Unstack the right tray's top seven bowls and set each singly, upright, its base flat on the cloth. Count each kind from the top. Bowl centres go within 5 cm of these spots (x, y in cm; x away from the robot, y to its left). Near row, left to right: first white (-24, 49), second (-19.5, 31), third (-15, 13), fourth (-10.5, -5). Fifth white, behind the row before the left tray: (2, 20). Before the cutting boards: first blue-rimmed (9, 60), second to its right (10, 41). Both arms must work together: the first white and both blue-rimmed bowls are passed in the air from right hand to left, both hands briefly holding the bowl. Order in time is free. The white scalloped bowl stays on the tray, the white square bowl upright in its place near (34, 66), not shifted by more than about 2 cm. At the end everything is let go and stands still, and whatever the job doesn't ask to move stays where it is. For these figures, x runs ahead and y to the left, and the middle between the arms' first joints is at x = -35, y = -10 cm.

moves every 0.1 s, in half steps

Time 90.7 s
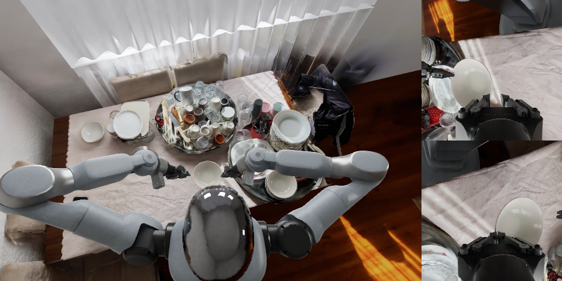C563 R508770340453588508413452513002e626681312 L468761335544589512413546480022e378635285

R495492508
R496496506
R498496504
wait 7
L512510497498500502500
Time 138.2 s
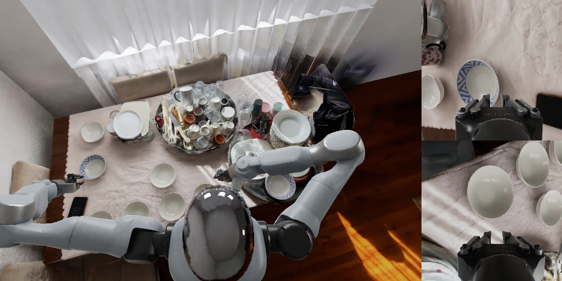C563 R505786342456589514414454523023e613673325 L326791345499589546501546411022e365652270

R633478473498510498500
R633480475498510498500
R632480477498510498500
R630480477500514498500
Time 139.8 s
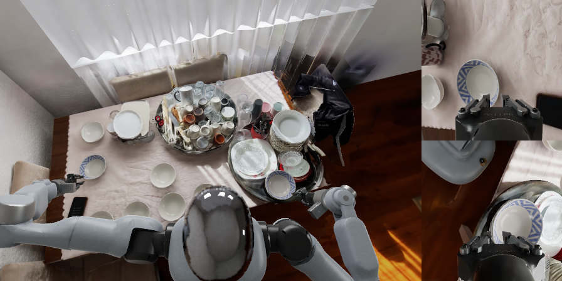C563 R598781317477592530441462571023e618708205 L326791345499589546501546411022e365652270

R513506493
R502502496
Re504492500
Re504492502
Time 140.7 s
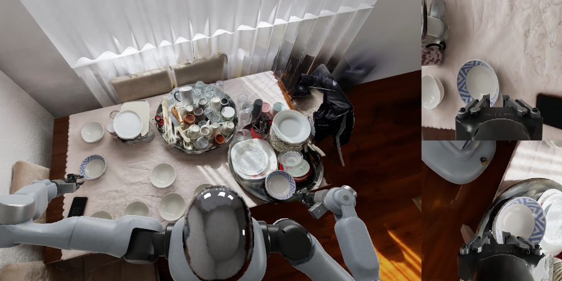C563 R599783318477593530441462571020e618707206 L326791345499589546501546411022e365652270

R493532511500500500493
R493528507e517484515
R492522505e521476516
R494524499
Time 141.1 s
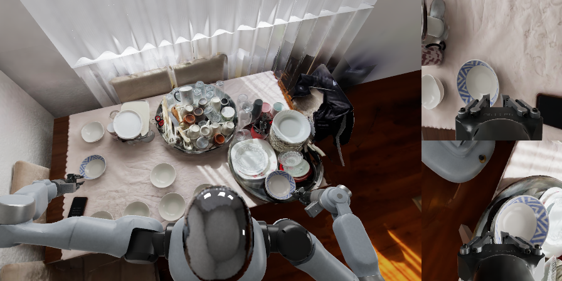C563 R597788320477592531441462571015e621705208 L326791345499589546501546411022e365652270

R496516500498498500485
R500506498498498500485
R500500500500500500493
hold
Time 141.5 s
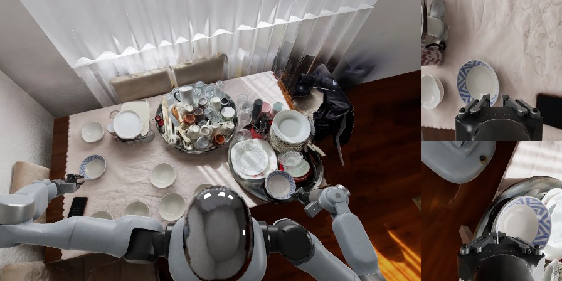C563 R597789320477593530441462571003e622705209 L326791345499589546501546411022e365652270

hold
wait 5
R500488500507500507498 L530494499500508500500
R500476500515500511498 L558488497500516500500
R502446500513502511498 L581482497498522500500
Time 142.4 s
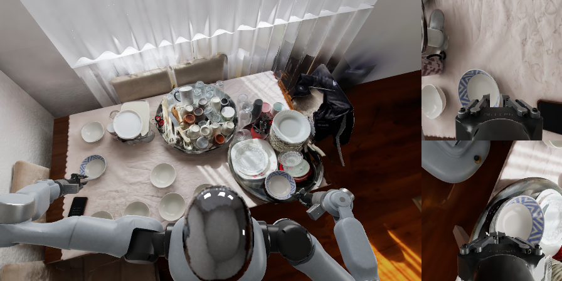C563 R597785320472589535443455569002e618705205 L333790344502589546494546411022e367648270

R500420500509500509499e488458475 L591480496498524500500
R483424513508492503499e514448499 L615476496500528500500
R467446513502486498499 L631474491500532500500
R422466523500474500499 L643472490500536498500
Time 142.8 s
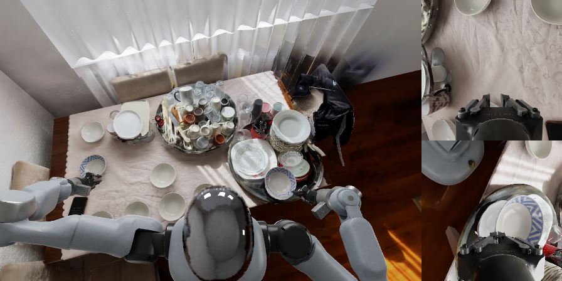C563 R592773322468588536440452564002e621699206 L356785343511589544475545414022e371639270

R393480533502464500499 L643472492500536498500
R368488537502458502499 L643470494500536498500
R360490540502456502499 L645470494500536498500
R356490536500458502499e578460673 L643470494500536498500
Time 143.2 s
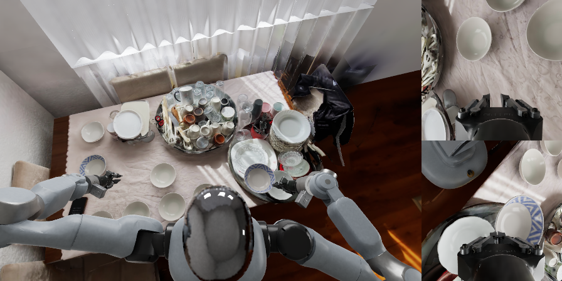C563 R567771330460588527425452545002e635695230 L384779341523589539454546424022e377632269

R355492532500460502499 L641470492500536498500
R355494526500464500499 L639470492500536500500
R358494520500468500499 L641468492500536500500
R356492520500470500499 L641468492500538500500
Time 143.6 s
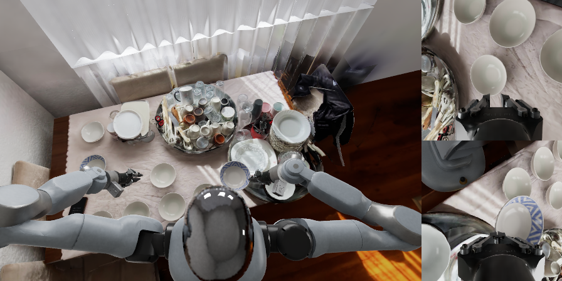C563 R538770336455588517417452527002e641685271 L412773339532589532436546438022e380628269

R358494520500474500499 L639470490502538500500e500500500
R370496521500478500499 L639472490502538500500e494508505
R380496518500480502499 L643470492500536498500
R412496515502486502499 L639470492500536498500
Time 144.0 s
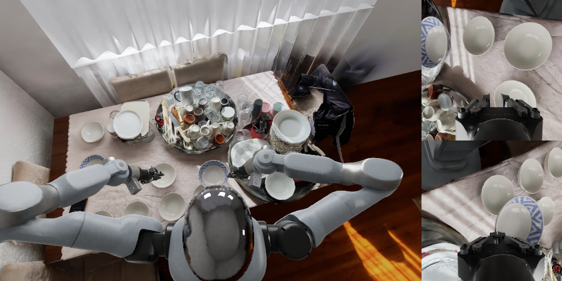C563 R514769340453588510414452515002e630677305 L440767338539589523422545457022e380628272

R439496511502490502499 L637470490500536498500
R470496503 L615474492500530498500
R486496503 L593480494500526500500e506510549
R494496501e496492506 L575484496502522502500e510506547
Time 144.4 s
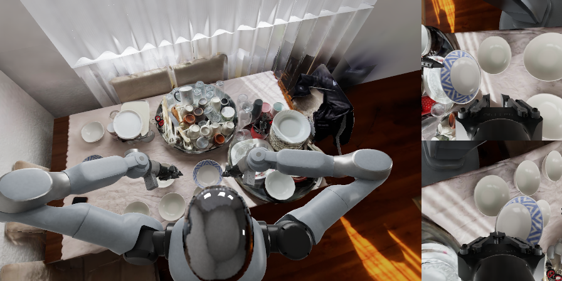C563 R509769341453588509413452513002e626676312 L462762336544589514415546473022e381630281

R494496501e496492506 L572484498502520500500
R494496501 L540492497500512500500
R494498501 L510498499
R494498501
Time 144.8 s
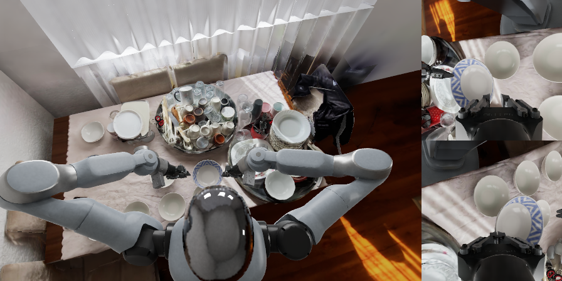C563 R508769341453588509413452513002e626675312 L469760335545589511414546480022e383630287

R494496501
R494496501
R494496501
R494496501
R494496501
R496498502
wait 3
L510512499
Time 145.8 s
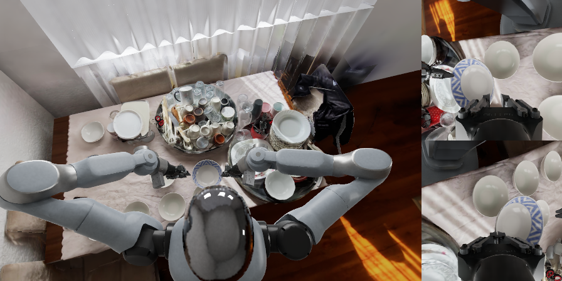C563 R508769341452587509414451513002e625675312 L469761335545589512414546479022e383630288

L518524496500500502500
L523528494500500502495
L523528494498500502495
L519524494
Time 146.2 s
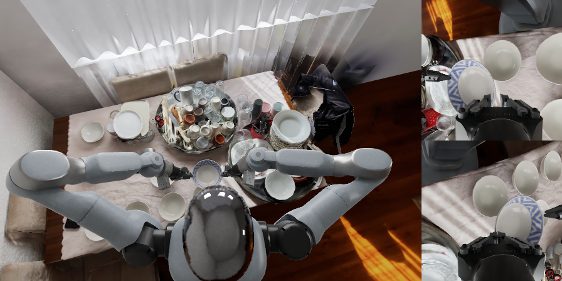C563 R508769341452587509414451513002e625675312 L472766335543590511413545479018e386631295

L514520499
L510518503
L510518503
L506510501500500500482
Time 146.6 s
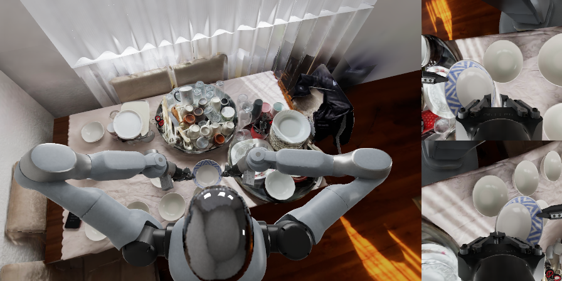C563 R508769341452587509414451513002e625675312 L474770335543590511413544479014e388633300

L504502500500500500482
L502500500502500500491
hold
hold
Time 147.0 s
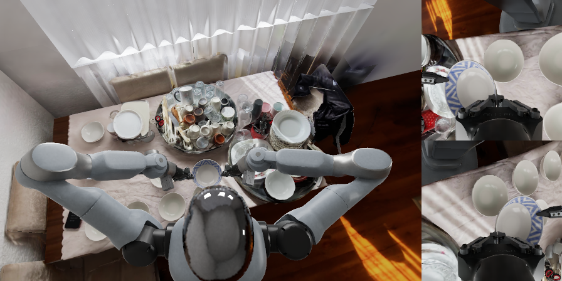C563 R508769341452587509414451512002e625675312 L475770335543589512413545479003e388633301

hold
hold
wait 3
R502500500500500498517
R502500500500500498517
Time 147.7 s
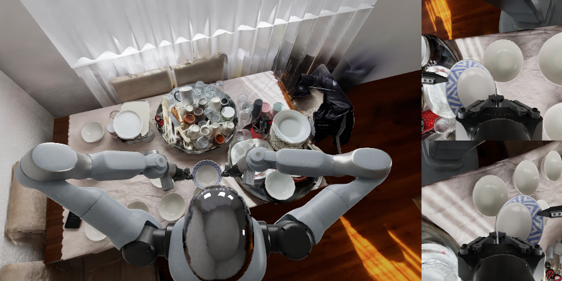C563 R508769341452587509413452512009e625675313 L474770335543590512413544479002e388633301

R500498500500500500513
L504496502
L504496502
L504496504
L502498502
R510482499 L502498502
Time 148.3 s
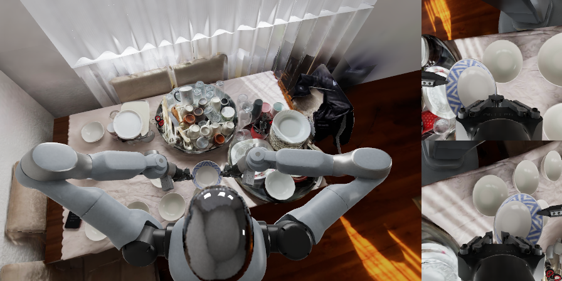C563 R508768341452587509413452513017e626675312 L474770335543590512413544479002e388633301

R518464496 L502498502
R528446498502500500505 L502498502
R534436497502500500505 L502498502
R530442499502500500506 L479502506500494498499
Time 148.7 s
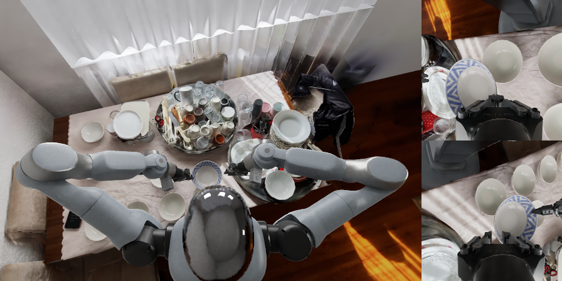C563 R514758340452588508413452513021e631672303 L474770335543590512413544479002e387633300

R522454500 L455508512500488498499
R512476501 L424514516500480500499
R504492502 L406516520500474500499
L386522524500468500499
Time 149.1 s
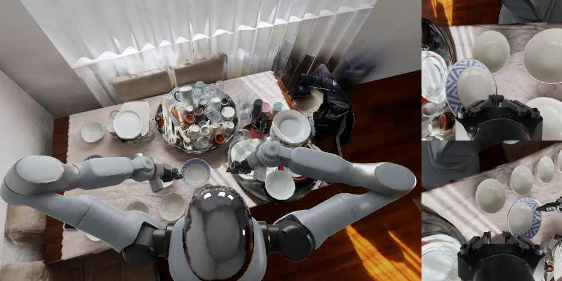C563 R516753340452587509413451512024e633671299 L458773338541589518417545466002e380636290

L371526527500466500498e453524420
L365526529500464500499e462520427
L363526529500464500499
L361526528502464500499
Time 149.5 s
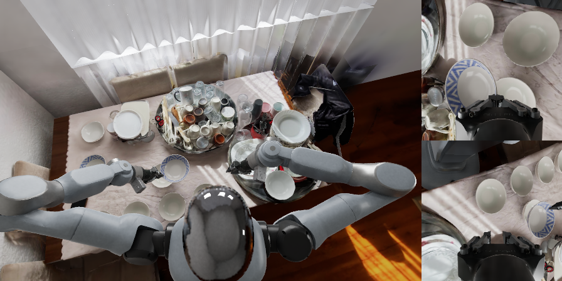C563 R516753340452587509413452512024e633671299 L432778343536589527428545447002e373638277

L361526528502464500499
L361526528500464500499
L359526530500464502499
L357526528500464502499
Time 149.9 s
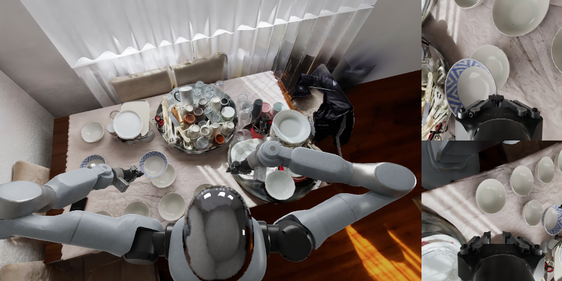C563 R516753340452587509413452512024e633671299 L405784348528589535444545430002e372640274

L359526528500466500499e481528486
L361526528502466502499e477534486
L361526528502466502499
L380534524502470502499
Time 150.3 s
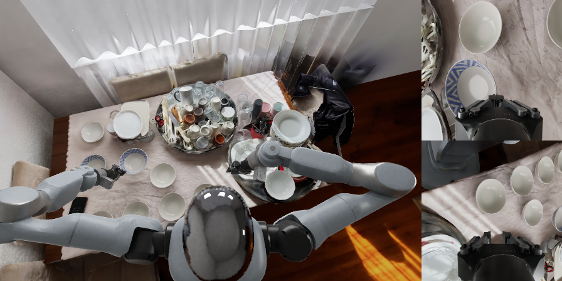C563 R516753340452587509413452512024e633671299 L379790353519589541462545420002e368647272

L394542521500474502499
L435552511500484500499
L463556509502492502499
L488548505
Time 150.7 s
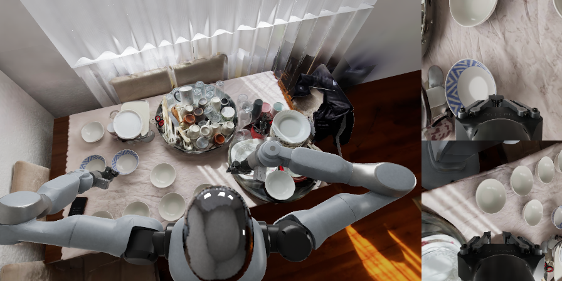C563 R516753340452587509413452512024e633671299 L368801355515589543470545416002e363657272

L494538503
L494524505
L494520503
L494510503
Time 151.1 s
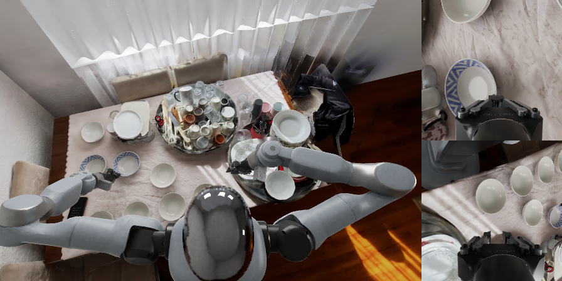C563 R516753340452587509413452512024e633671299 L368806355514589543470545416002e361663271

L496502504
L496500502
hold
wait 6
L500500500500500500517
